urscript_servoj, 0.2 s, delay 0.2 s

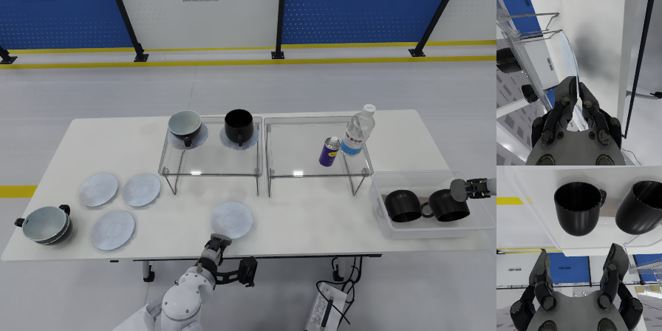R joints 18 -22 -40 -61 -165 11 -42, 496 -577 144, 38 0 -92, 0 100 0, 98. L joints 84 -53 -43 -110 140 -18 -34, 405 115 61, 81 -27 -53, -50 17 -85, 4. Camera 157 31 780, 57 1 -82, -1 -100 -2
servoj([0.3165, -0.3875, -0.7009, -1.0617, -2.8877, 0.1859, -0.7401]) # right
rq_move(46) # right
servoj([1.4700, -0.9277, -0.7459, -1.9240, 2.4403, -0.3172, -0.5867]) # left
rq_move(247) # left

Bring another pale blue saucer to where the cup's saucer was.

servoj([1.3999, -1.0463, -0.6678, -1.8664, 2.4902, -0.3724, -0.5956]) # left
rq_move(255) # left
